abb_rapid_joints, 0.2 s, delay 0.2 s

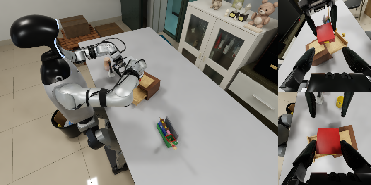R joints -77 -44 67 6 37 40 57, 319 0 161, 6 55 -84, 98 11 14, 56. L joints -28 47 -21 8 -17 -4 -67, 308 78 155, 18 -89 -42, -93 -2 -37, 68. Camera 63 -555 719, 31 59 -74, 89 -46 0
T_ROB_R: MoveAbsJ [-76.9,-44.2,67.4,6.2,37.1,39.6,57.1], vmax, fine, tool0;
T_ROB_R: g_MoveTo 55.9;
T_ROB_L: MoveAbsJ [-28.4,47.2,-20.7,8.0,-17.5,-4.0,-67.4], vmax, fine, tool0;
T_ROB_L: g_MoveTo 67.9;

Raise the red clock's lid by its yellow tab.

T_ROB_R: MoveAbsJ [-77.0,-44.2,67.2,6.3,37.1,39.6,57.1], vmax, fine, tool0;
T_ROB_R: g_MoveTo 15.7;
T_ROB_L: MoveAbsJ [-30.2,40.8,-20.1,15.9,-27.1,2.5,-70.6], vmax, fine, tool0;
T_ROB_L: g_MoveTo 68.3;
